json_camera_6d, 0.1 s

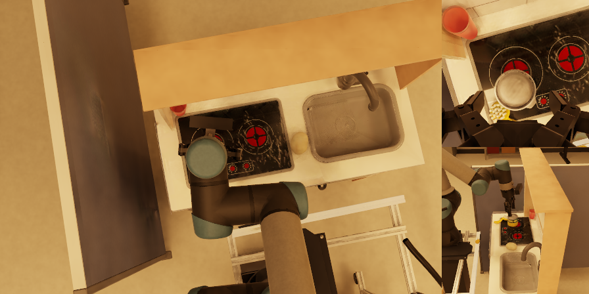R -24 9 1264, 1 -4 100, 100 8 -1, 85. Camera 1415, 0 -14 -99
{"arm": {"position": [-0.024, 0.009, 1.264], "rotation": [0.081, -0.996, -0.038, 0.997, 0.082, -0.011], "gripper": 0.085}}

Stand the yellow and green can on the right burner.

{"arm": {"position": [-0.024, 0.011, 1.266], "rotation": [0.078, -0.996, -0.033, 0.997, 0.079, -0.011], "gripper": 0.085}}
